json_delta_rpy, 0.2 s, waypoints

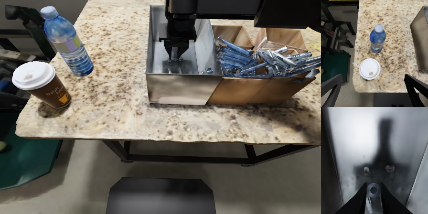R 613 -20 42, 6 0 -100, 5 -100 1, 22. L 421 302 273, 65 0 -76, 1 -100 0, 99. Base. Camera 219 24 358, 52 -1 -85, 2 -100 2

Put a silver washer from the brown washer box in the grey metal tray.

{"right": {"position": {"x": 1.3, "y": -0.1, "z": -7.6}, "rotation": {"roll": -0.1, "pitch": 0.0, "yaw": 0.1}, "grip": 0.19}, "left": {"position": {"x": 0.0, "y": 0.0, "z": -0.8}}}
